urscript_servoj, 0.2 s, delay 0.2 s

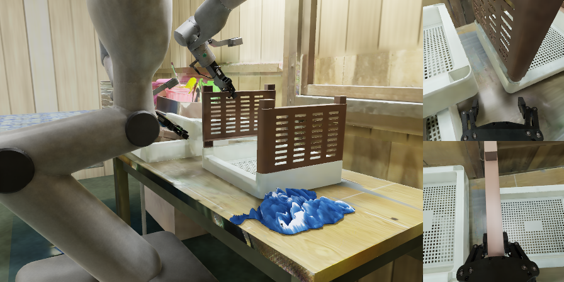R joints 100 6 -119 -121 146 -37 -79, 351 15 255, 62 -2 -78, -4 -100 0, 25. L joints -21 55 111 -124 -39 -12 65, 201 87 116, 74 -32 -59, -39 -92 1, 70. Camera -290 -981 324, 48 85 -20, 87 -49 -1
servoj([1.7412, 0.1123, -2.0739, -2.1068, 2.5400, -0.6541, -1.3840]) # right
rq_move(163) # right
servoj([-0.3697, 0.9555, 1.9422, -2.1658, -0.6840, -0.2035, 1.1400]) # left
rq_move(0) # left

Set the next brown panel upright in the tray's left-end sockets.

servoj([1.7279, 0.1071, -2.0861, -2.0994, 2.5274, -0.6624, -1.3747]) # right
rq_move(255) # right
